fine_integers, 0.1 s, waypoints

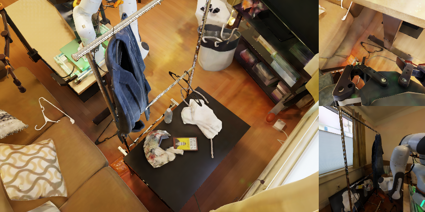R 270 68 253, -26 -45 -86, -54 80 -26, 89. Camera 1218 -478 1825, -33 31 -89, 69 72 0
27001,6777,25252,7085,-26162,5322,8937

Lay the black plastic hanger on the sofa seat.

31812,14642,25252,9163,-24878,6179,8848
